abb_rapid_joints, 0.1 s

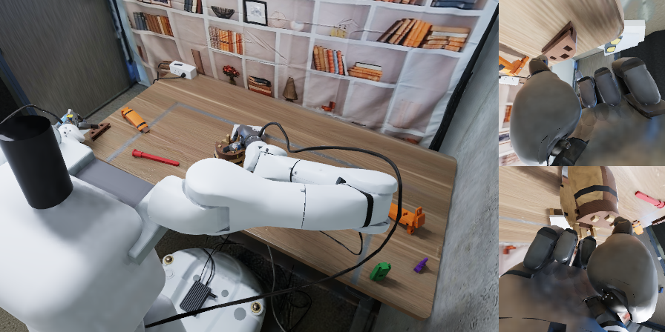R joints 31 -69 -118 -141 25 -30 -23, 463 -9 190, 0 50 -86, -100 2 1, 51, tips -66 -133 233, -64 -197 232, -28 -136 138, -7 -141 132, 7 -152 120. L joints 83 33 -22 -106 15 47 15, 409 666 53, 50 2 -87, -3 100 0, 63, tips -74 130 222, -74 207 222, -32 148 126, -15 158 120, 5 162 111. Camera -231 -439 965, 60 31 -73, 46 -89 0
T_ROB_R: MoveAbsJ [30.7,-69.1,-118.0,-140.8,24.8,-30.5,-23.1], vmax, fine, tool0;
T_ROB_R: g_MoveTo 51.5;
T_ROB_R: Set_thumb [-66.4,-133.3,233.1];
T_ROB_R: Set_index [-64.1,-197.1,232.3];
T_ROB_R: Set_middle [-28.2,-136.2,137.6];
T_ROB_R: Set_ring [-6.8,-141.0,132.5];
T_ROB_R: Set_little [6.9,-152.1,120.4];
T_ROB_L: MoveAbsJ [83.2,33.1,-21.6,-106.3,15.2,46.8,14.6], vmax, fine, tool0;
T_ROB_L: g_MoveTo 63.1;
T_ROB_L: Set_thumb [-73.6,130.1,222.2];
T_ROB_L: Set_index [-74.0,206.6,222.1];
T_ROB_L: Set_middle [-31.8,148.5,125.5];
T_ROB_L: Set_ring [-15.2,157.6,120.2];
T_ROB_L: Set_little [4.6,161.8,111.1];

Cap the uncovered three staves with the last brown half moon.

T_ROB_R: g_MoveTo 54.7;
T_ROB_R: Set_thumb [-66.4,-133.4,233.1];
T_ROB_R: Set_index [-63.9,-196.7,232.3];
T_ROB_L: MoveAbsJ [81.1,32.9,-19.8,-103.0,15.3,45.4,15.4], vmax, fine, tool0;
T_ROB_L: g_MoveTo 66.2;
T_ROB_L: Set_thumb [-73.5,130.4,222.2];
T_ROB_L: Set_index [-73.7,206.1,222.1];
T_ROB_L: Set_middle [-31.8,148.4,125.6];
T_ROB_L: Set_little [4.6,161.8,111.0];
